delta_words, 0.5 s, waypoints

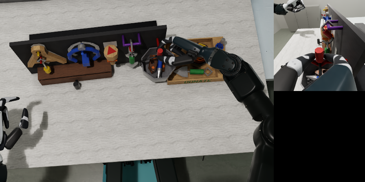R 63 1029 445, -95 27 -14, -12 6 99, 13, tips -7 77 198, 0 109 196, -12 80 139, -35 88 135, -57 99 133. L -328 988 273, 67 35 66, -40 -57 71, 29, tips -16 82 184, -7 164 173, 5 111 123, 28 117 119, 51 127 115. Camera 1231, 0 95 30, 100 0 0

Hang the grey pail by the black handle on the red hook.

R right 4 up 2 away 4 tipaway 0 open 23t501492502i500505502r500500500 L right 0 open 5t500501500i500499500
